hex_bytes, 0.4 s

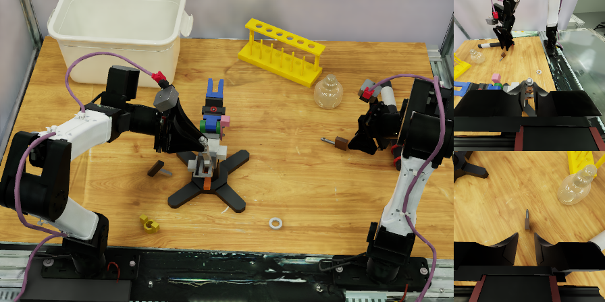R 311 1141 1002, -74 50 45, 53 1 85, 34. L -58 998 867, 98 13 -12, -12 -1 -99, 16. Camera 1199, 0 77 64, 100 0 0

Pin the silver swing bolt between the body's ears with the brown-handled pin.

79481B8F381579E7B99F980A8058057E580C80BFFF
